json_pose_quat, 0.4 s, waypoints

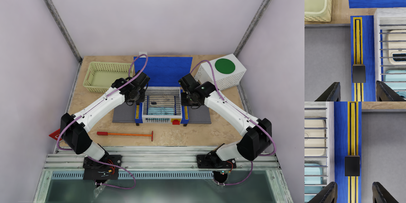R 283 -159 168, 40 -1 -92, -2 -100 1, 34. L 299 121 188, 45 0 -89, -2 -100 0, 35. Camera -166 25 949, 50 1 -87, 0 -100 -1
{"right": {"position": [0.283, -0.159, 0.168], "rotation": [0.006, 0.979, -0.009, 0.205], "gripper": 0.034}, "left": {"position": [0.299, 0.121, 0.188], "rotation": [0.000, 0.973, -0.008, 0.230], "gripper": 0.035}}

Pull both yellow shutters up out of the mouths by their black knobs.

{"left": {"position": [0.290, 0.120, 0.172], "rotation": [-0.004, 0.978, -0.007, 0.209], "gripper": 0.034}}
